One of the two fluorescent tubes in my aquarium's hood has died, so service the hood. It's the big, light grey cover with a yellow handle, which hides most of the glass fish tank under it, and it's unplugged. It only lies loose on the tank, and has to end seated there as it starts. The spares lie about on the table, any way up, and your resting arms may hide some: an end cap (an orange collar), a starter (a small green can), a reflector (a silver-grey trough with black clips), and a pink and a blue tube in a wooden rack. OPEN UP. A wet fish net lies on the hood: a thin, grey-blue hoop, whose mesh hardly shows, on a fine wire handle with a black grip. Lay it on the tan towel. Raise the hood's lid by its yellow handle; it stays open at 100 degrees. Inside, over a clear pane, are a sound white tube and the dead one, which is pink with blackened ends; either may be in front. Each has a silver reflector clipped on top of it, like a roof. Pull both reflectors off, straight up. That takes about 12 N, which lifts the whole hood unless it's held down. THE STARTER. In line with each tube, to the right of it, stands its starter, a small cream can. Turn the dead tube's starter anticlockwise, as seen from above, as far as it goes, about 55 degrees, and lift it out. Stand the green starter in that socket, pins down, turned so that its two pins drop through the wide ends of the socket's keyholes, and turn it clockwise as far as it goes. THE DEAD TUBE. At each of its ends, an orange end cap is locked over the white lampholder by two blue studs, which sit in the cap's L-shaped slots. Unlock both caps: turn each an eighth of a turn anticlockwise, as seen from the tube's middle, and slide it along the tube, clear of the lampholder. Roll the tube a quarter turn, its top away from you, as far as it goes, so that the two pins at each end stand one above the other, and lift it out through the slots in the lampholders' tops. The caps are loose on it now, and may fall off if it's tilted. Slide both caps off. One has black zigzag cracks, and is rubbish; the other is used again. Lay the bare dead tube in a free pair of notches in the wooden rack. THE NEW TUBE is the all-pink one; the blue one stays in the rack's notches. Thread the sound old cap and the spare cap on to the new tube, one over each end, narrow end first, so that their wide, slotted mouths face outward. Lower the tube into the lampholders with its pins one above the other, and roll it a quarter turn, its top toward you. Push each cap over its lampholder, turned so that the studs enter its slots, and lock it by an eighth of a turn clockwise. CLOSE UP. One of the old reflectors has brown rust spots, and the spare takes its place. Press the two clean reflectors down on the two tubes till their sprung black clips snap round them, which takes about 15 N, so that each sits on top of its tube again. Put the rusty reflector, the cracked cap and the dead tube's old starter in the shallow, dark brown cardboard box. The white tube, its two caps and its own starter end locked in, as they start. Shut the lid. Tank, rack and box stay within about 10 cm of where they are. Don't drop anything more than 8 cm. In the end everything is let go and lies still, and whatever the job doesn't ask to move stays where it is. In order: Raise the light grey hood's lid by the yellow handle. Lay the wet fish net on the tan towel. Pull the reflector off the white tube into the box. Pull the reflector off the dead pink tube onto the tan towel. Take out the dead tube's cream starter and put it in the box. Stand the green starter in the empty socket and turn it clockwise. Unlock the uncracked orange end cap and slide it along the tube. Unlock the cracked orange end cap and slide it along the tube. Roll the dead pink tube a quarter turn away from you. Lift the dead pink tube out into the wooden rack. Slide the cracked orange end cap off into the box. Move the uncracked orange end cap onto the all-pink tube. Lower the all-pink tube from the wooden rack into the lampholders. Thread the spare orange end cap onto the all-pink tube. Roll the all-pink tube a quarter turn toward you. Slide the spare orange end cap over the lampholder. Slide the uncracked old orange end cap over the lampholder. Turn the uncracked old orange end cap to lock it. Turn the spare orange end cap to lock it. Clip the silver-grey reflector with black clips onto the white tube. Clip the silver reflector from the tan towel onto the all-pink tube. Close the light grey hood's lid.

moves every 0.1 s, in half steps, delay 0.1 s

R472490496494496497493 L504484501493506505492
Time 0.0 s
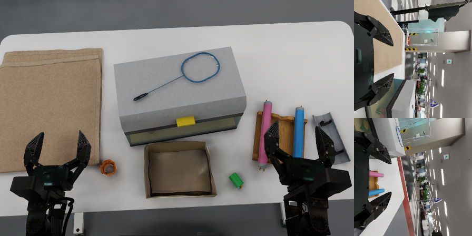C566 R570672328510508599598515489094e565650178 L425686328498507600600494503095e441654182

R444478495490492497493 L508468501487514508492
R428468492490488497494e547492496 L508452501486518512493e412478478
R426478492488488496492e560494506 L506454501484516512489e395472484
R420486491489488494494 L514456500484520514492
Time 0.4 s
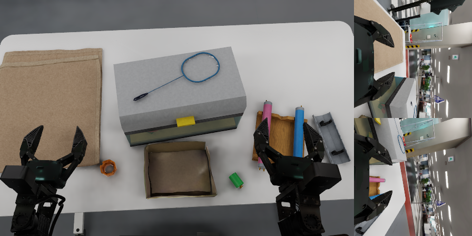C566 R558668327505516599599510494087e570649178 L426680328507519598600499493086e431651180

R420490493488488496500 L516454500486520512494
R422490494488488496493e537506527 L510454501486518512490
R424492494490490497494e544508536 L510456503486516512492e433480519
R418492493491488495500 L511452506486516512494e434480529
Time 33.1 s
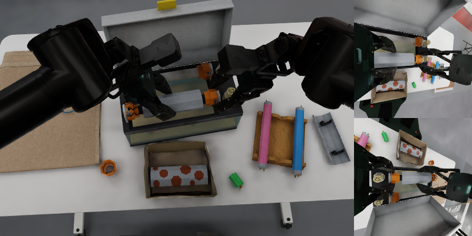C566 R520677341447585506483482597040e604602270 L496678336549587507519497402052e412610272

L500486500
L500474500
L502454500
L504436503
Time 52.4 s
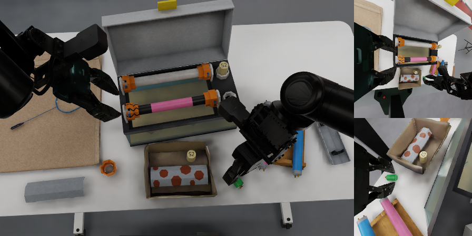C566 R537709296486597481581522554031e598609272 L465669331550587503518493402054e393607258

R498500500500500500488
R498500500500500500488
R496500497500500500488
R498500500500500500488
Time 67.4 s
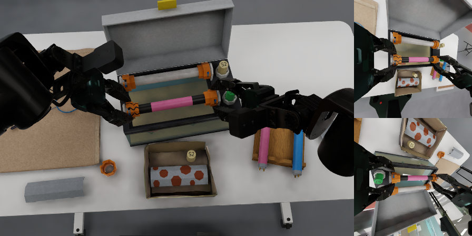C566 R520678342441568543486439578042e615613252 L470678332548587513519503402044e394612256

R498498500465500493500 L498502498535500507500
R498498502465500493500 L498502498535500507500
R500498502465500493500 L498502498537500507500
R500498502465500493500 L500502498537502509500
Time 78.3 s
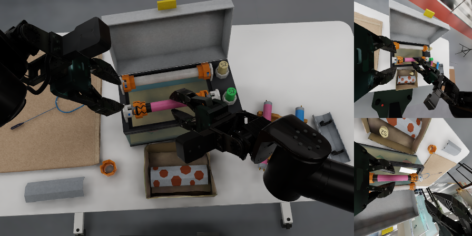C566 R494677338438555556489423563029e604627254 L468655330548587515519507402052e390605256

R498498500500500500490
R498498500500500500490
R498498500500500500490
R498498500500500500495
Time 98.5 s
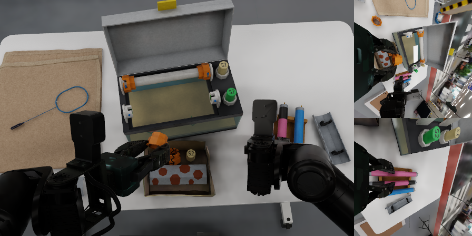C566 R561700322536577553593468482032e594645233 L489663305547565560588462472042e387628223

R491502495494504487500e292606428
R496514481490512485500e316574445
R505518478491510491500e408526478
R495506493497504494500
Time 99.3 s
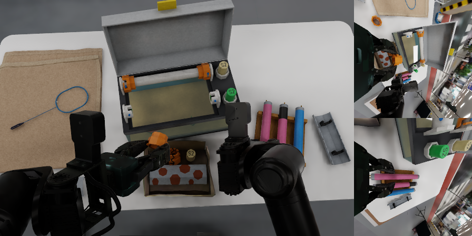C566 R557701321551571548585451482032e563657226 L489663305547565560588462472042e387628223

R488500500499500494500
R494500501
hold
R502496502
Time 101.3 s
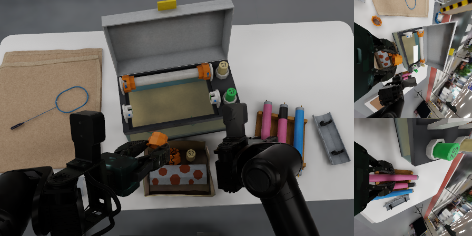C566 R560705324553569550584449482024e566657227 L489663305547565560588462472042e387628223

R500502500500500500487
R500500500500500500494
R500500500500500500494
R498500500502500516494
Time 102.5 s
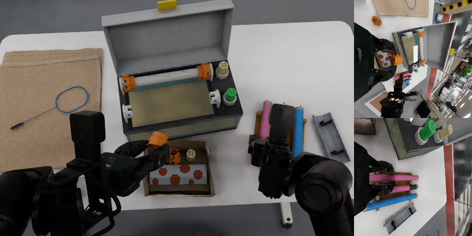C566 R558705325513580558598499480023e581655216 L489663305547565560588462472042e387628223

R504500499503502508500
R502500498502500502514
R502500498500500502509
R502500498500500500506
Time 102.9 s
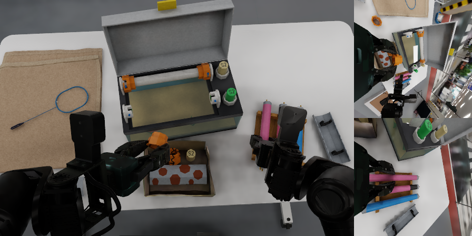C566 R558705325509580559598504480031e584654213 L489663305547565560588462472041e387628223

hold
hold
hold
hold
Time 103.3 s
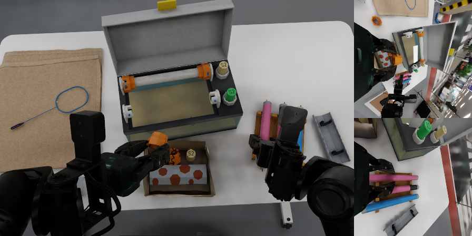C566 R559705325509580559598503480031e583654214 L489663305547565560588462472041e387628223

R502500498496500485500
R502500500494500469500
R494500503493498465500e478504545
R490498503493498465500e476504545
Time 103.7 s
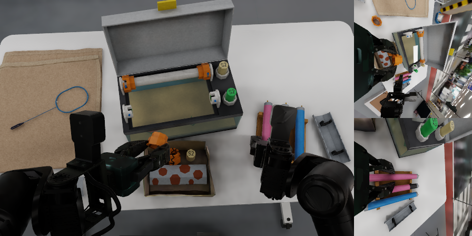C566 R561706324525579556597484479031e580655218 L489663305547565560588462472041e387628223

R489496505493498465500
R489498505493498465500
R489498505494498467500
R489500505494498469500
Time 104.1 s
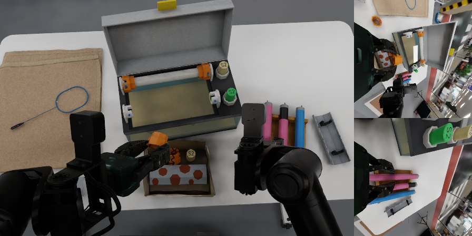C566 R561705324546572552589458480031e574656225 L489663305547565560588462472041e387628223

R490500503494498481500
R490500503497498492500
R496498503500500498494
R494500503500498500494e486502496
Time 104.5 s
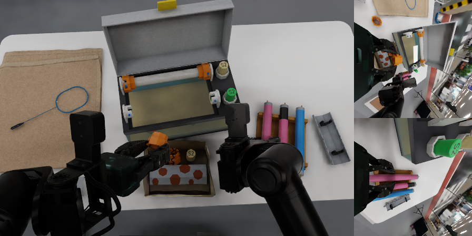C566 R561705324552569550584449482030e570656228 L489663305547565560588462472041e387628223

R496498503500498502487e488502496
R492500499500500502487
R498498502500500500487
R496500501500500500487
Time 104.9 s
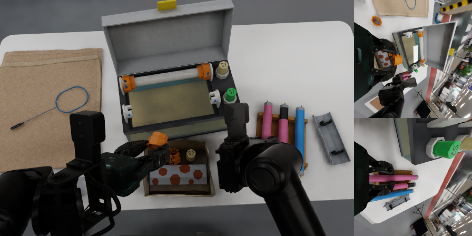C566 R560705324552569550584449482023e569656228 L489663305547565560588462472041e387628223

R498500502500500502494
R498500500500500502494
R498478500504500515494
R496454501508502529504
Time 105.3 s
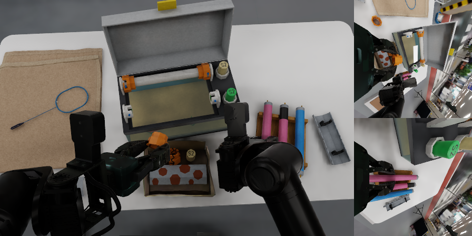C566 R559704324549571551587453482024e569656227 L489663305547565560588462472041e387628223

R505440505512504534500
R513438508512506534500
R515438508512506534500
R515436510511508536500e533494494
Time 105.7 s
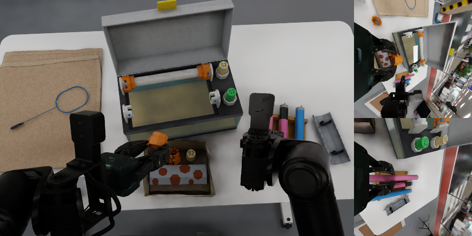C566 R559692325530578555595479478024e572656224 L489663305547565560588462472041e387628223

R509436509511506536500e543492498
R513434510512506532500
R501432508510506534500 L525500497500502498500
R495428507509508536500e536490499 L547502494499504496500
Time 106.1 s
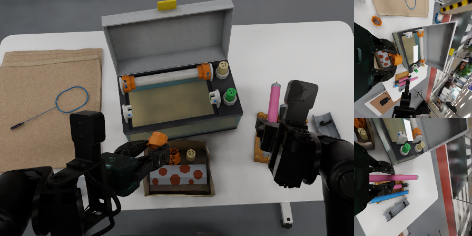C566 R557680327511579560597506475024e577655223 L491663304547565560588462472041e389630224

R487428510511508536500e547488496 L564500490497504492500
R483432506512506532500 L564498492499504492500
R463446505510504534500 L564500492499504494500
R452454510509506536500e506500485 L562502492497504494500
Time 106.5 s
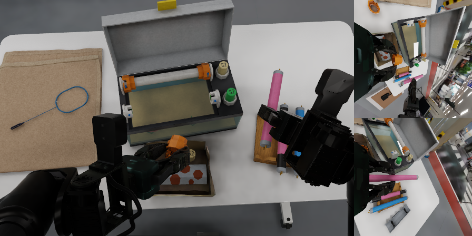C566 R552666328493575566591532473024e581654222 L503663303552564557585457471041e396637227

R438474510510504532500e509500479 L557500494497504494500
R437490506509502525500 L547500494499504496500
R439498502505502523500 L541498495499504496500
R469498502502502512500e515496490 L523500497
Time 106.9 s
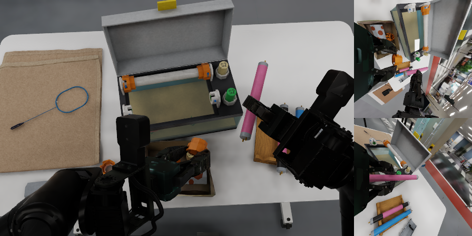C566 R539662330479568570581552473024e580655219 L513663301556563555583453469041e403642230

R475498503503502508500e531492492 L516500500
R473500502503500508500 L518502500500500498500
R466502499503500510500 L521500497
R477500503503502508500 L517500496
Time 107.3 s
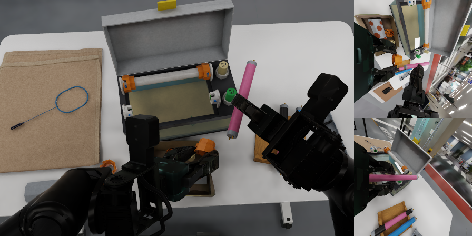C566 R534662331475565572577558474024e581655217 L516663301557562555582452469041e406644231

R480500501501500508500e521494497 L512500498498502498500
R486498502501502506500e530490500 L510500501
R488502500501500504500 L508500503
R484500502 L510500499
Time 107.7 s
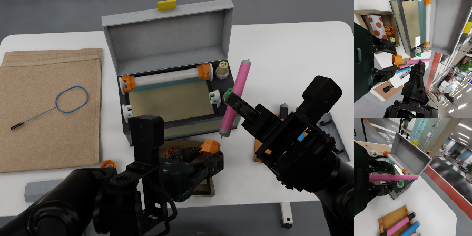C566 R529662331472563573573563474024e582655217 L518663300558562554581451468041e408645232

R488500502501502504500 L510502499
R490500503 L508502499
R496500499e516494500
Re520494503
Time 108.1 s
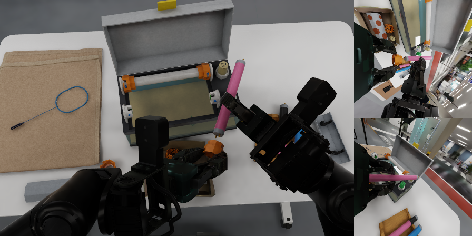C566 R528662332471562573572564474024e582655216 L520663300558562553581451468041e409646232

hold
hold
hold
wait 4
L500500512
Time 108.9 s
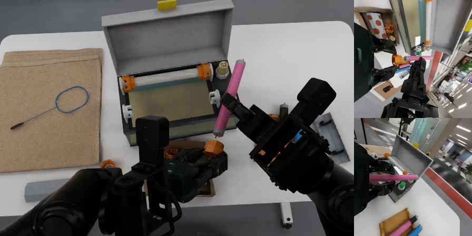C566 R528662332471562573572564474024e583654216 L520663300558562554581451468041e409646233

L503502521498500500500
L503500521
L504498519
L504498517
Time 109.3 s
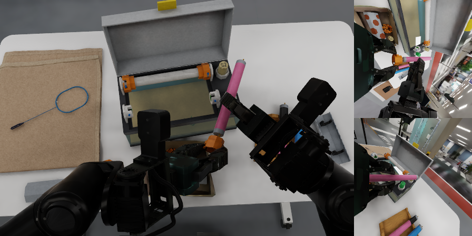C566 R528662332471562573572564474024e584654216 L520664304557562553582451469041e410645235

L505498511
L505498511
L504498513
L504498515
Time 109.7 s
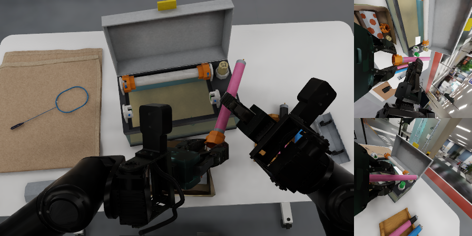C566 R528662332472562573572564474024e584654216 L521664306558562553581451469041e411645236

L503500510
hold
hold
hold
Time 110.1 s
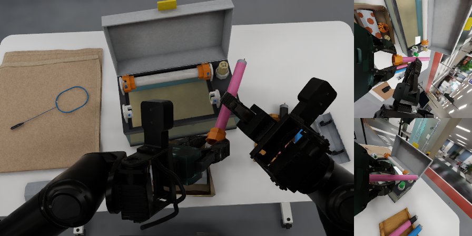C566 R528662332471562573572564474024e584654217 L521664307558562553581451469041e412645238

L505498511
L509498523
L510496528
L511498526
Re516494502 L508498517
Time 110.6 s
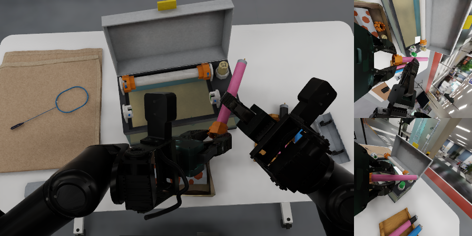C566 R528662332471562573572564474024e584654217 L523664312558562553582451469041e414645240

Re518494502 L503498508
L502498502498500500514
L500498502498500500511
L500498502500500500508
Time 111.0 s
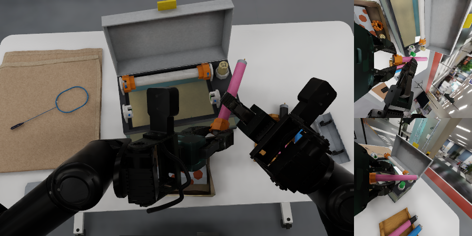C566 R528662332471562573572564474023e585653217 L524663313558563552581451469049e415645242

hold
hold
hold
hold
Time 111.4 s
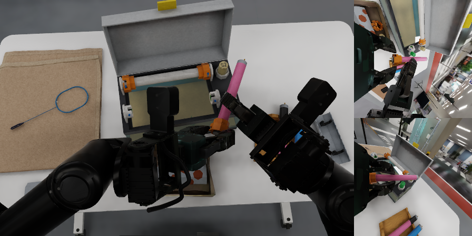C566 R528662332471562573572564474023e586653217 L524663313558563553582451469051e415645242

L484482484
L466462467
L471470476
R498502498499484496500 L467498490501512510500
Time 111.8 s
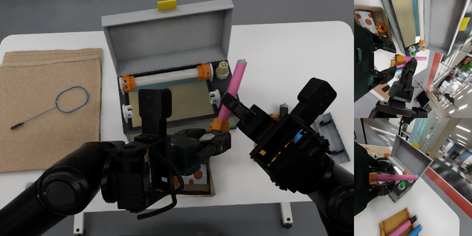C566 R528662332471562573572564474023e588652218 L520658309558562553581451469051e411642242

R499502496497470490500 L459516492502526518500
R510502499498468482500 L445516507505528523500
R506502499498466484500 L445518507503528525500
R503502496498464484500 L447518505503530525500
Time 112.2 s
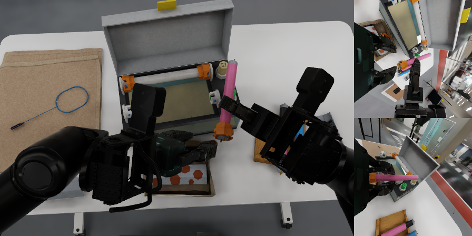C566 R526662330460566563581558491023e596647225 L512662307558571540579462451051e404635246

R504504497500466482500 L447518505503530523500
R501504496502466484500 L447518503503528523500
R499506494502466484500 L447518503503528523500
R499504494502466484500 L449516501503530523500
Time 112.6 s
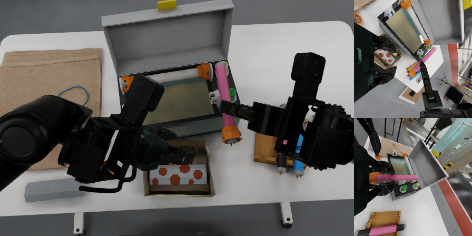C566 R526663328453571553587548514023e603639235 L502666305554579528570475433051e401626253

R499504494502464484500 L449516503503530525500
R499504494504466484500 L451516504503530523500
R499504494506466485500 L453516502503530523500
R497506494506466485500 L454516500503530523500e492450527
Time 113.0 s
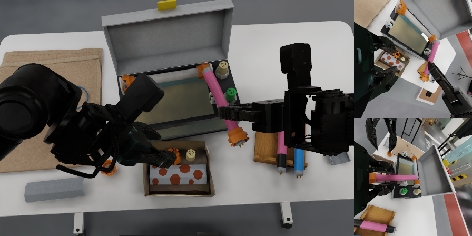C566 R524663326448574542584538538023e606632244 L491671305545587518557488419051e401619259

R497504494508466485500 L456514500501530520500e489444525
R495504493508464487500e511460536 L447514501503530525500
R495502493508464487500e516456532 L450516497503532525500
R501506494510466485500 L454516494503532523500
